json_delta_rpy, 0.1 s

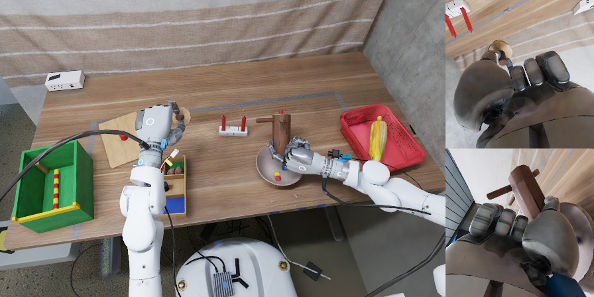R 536 -204 103, 99 10 -11, 6 -96 -28, 57, tips -55 -130 235, -54 -200 236, -20 -142 134, 1 -143 131, 21 -149 124. L 578 120 246, 61 -23 -76, 79 28 55, 15, tips -61 153 217, -62 178 218, -32 149 122, -11 150 120, 9 156 113. Camera 68 86 850, 53 -10 -84, -18 -98 0

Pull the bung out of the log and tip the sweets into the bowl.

{"right": {"grip": 0.14}, "left": {"position": {"x": -4.8, "y": -8.7, "z": -9.1}, "rotation": {"roll": 1.7, "pitch": 1.9, "yaw": -2.5}, "grip": 0.00}}
